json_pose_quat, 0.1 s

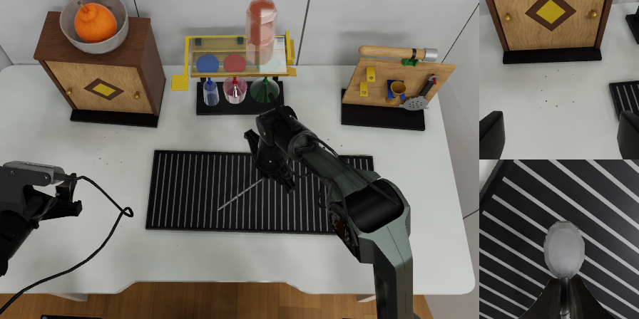R 358 -99 64, -6 3 -100, -82 -57 3, 6. L 275 303 259, 81 -11 -57, -14 -99 -1, 69. Camera -2 -38 1001, 39 0 -92, 0 -100 0
{"right": {"position": [0.358, -0.099, 0.064], "rotation": [0.001, -0.885, 0.464, 0.033], "gripper": 0.006}, "left": {"position": [0.275, 0.303, 0.259], "rotation": [0.028, 0.884, -0.062, 0.462], "gripper": 0.069}}

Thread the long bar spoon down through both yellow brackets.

{"right": {"position": [0.365, -0.096, 0.077], "rotation": [0.015, -0.886, 0.463, 0.025], "gripper": 0.000}, "left": {"position": [0.275, 0.303, 0.258], "rotation": [0.027, 0.884, -0.063, 0.462], "gripper": 0.070}}
